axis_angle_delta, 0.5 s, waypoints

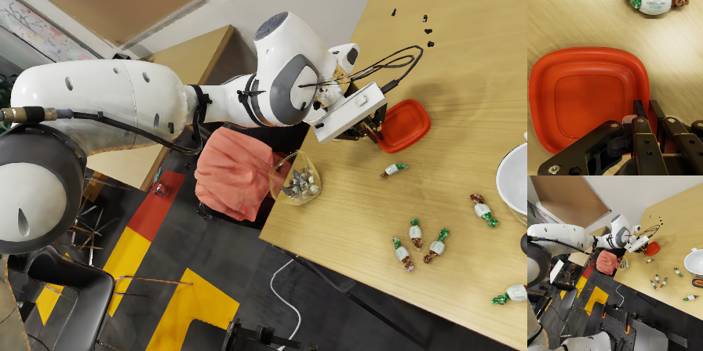R 658 -140 19, -2 -3 -100, -48 88 -1, 9. Camera 229 -514 604, 37 71 -60, 26 -70 -67

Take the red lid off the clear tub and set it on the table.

position: 0.7 0.1 0.0; rotation: 0.80 -0.54 0.28 1.9; gripper: 0.0
